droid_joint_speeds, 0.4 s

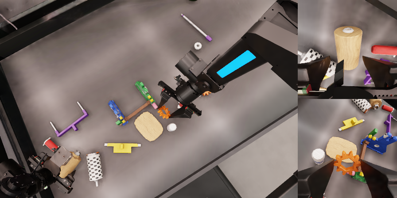R joints 9 151 66 6 -45 77, 336 -67 127, 0 70 -71, 89 32 32, 50. L joints 17 159 89 -19 15 90, 391 328 59, 6 -25 -97, 95 30 -2, 71. Camera 298 22 767, 16 -11 -98, -58 -81 -1

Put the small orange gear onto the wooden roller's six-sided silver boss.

[0.00, 0.00, 0.00, 0.00, 0.00, 0.00, 0.91, -0.03, 0.17, 0.11, 0.05, 0.01, -0.04, 0.15]
